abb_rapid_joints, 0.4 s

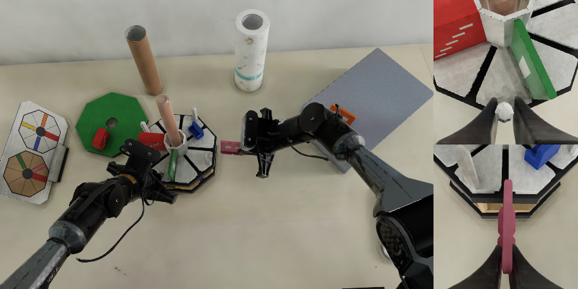R joints 21 112 -76 47 49 -92, 372 -47 116, 10 60 -80, 99 -15 2, 6. L joints -20 84 -43 -15 23 23, 312 165 124, 44 -26 -86, -50 -87 0, 13. Camera 70 22 865, 39 0 -92, -5 -100 -2
T_ROB_R: MoveAbsJ [20.7,112.1,-75.8,46.9,49.5,-92.0], vmax, fine, tool0;
T_ROB_R: g_MoveTo 5.7;
T_ROB_L: MoveAbsJ [-20.4,84.4,-42.9,-15.5,23.2,23.3], vmax, fine, tool0;
T_ROB_L: g_MoveTo 12.6;

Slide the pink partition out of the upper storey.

T_ROB_R: MoveAbsJ [20.2,112.8,-80.1,40.4,48.3,-78.0], vmax, fine, tool0;
T_ROB_R: g_MoveTo 0.0;
T_ROB_L: MoveAbsJ [-22.3,84.2,-42.5,-11.4,22.7,16.4], vmax, fine, tool0;
T_ROB_L: g_MoveTo 0.0;
